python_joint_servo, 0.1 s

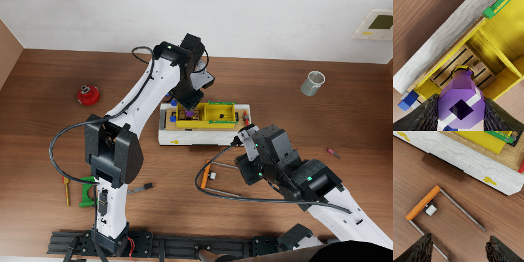R joints 35 56 49 -48 2 3, 218 -105 189, 49 29 -82, 51 -86 1, 43. L joints -25 120 115 -75 4 19, 400 56 168, 13 -14 -98, -69 -73 1, 34. Camera -32 33 836, 45 0 -89, 3 -100 2
right.servo_j([0.605, 0.977, 0.855, -0.846, 0.039, 0.050])
right.gripper.move(0.043)
left.servo_j([-0.429, 2.093, 2.011, -1.317, 0.066, 0.330])
left.gripper.move(0.034)

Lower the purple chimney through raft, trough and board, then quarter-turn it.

right.servo_j([0.606, 0.978, 0.862, -0.847, 0.036, 0.052])
right.gripper.move(0.044)
left.servo_j([-0.430, 2.079, 1.951, -1.280, 0.055, 0.338])
left.gripper.move(0.000)
